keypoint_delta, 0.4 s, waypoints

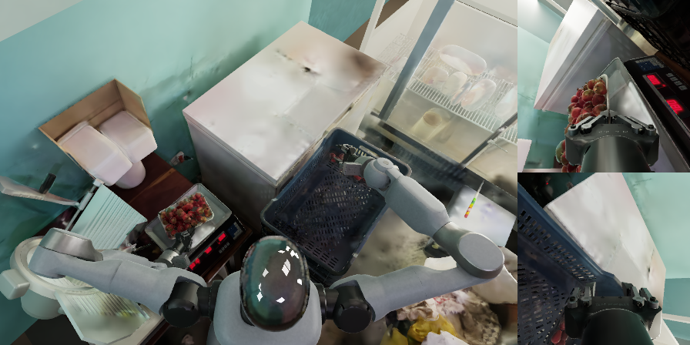R 343 1067 731, -24 63 74, 7 -75 66, 49. L -247 1277 477, 28 52 80, 32 74 -59, 4. Camera 1449, 2 86 51, 100 -2 0

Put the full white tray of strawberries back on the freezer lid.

R500500500500503497500496503 L504491501500492504503499498
